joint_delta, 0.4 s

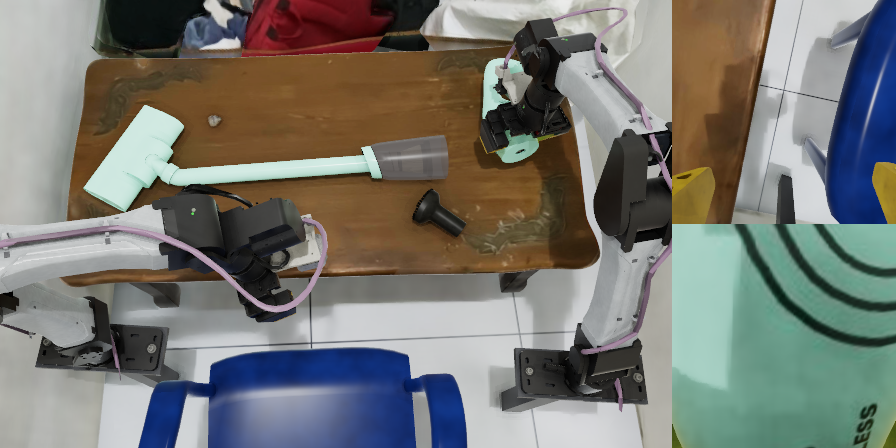R joints 14 122 102 -69 -2 -6, 400 -297 77, 1 4 -100, 33 -94 -3, 84. L joints -72 83 69 -57 1 -3, 97 99 152, 8 -30 -95, -94 -35 3, 85. Camera -167 -9 1015, 38 3 -92, 6 -100 0

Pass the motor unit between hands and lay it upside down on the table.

R497505487488503496459 L500517505435488500499
